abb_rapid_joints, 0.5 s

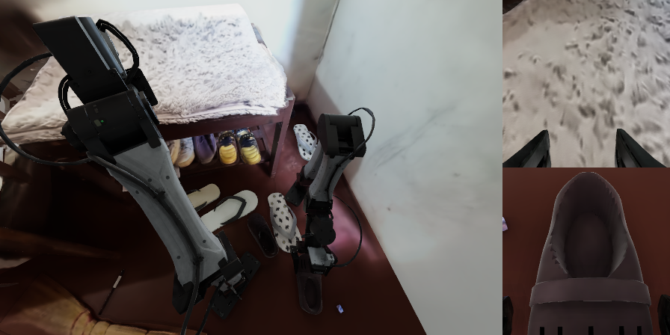R joints 123 86 13 38 -1 0, -182 46 41, -46 68 -57, 83 56 0, 98. L joints -20 97 136 -61 0 0, 402 81 506, 87 -33 -37, -35 -94 1, 44. Camera -21 189 750, 30 -42 -86, -79 -61 1
T_ROB_R: MoveAbsJ [122.9,86.3,13.3,38.1,-0.8,-0.4], vmax, fine, tool0;
T_ROB_R: g_MoveTo 97.5;
T_ROB_L: MoveAbsJ [-20.1,97.1,136.1,-60.8,0.3,-0.1], vmax, fine, tool0;
T_ROB_L: g_MoveTo 44.3;

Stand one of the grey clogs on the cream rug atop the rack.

T_ROB_R: MoveAbsJ [123.0,94.8,14.1,44.5,-0.3,0.0], vmax, fine, tool0;
T_ROB_R: g_MoveTo 97.7;
T_ROB_L: MoveAbsJ [-20.0,96.4,134.1,-61.9,0.4,-0.2], vmax, fine, tool0;
T_ROB_L: g_MoveTo 45.2;
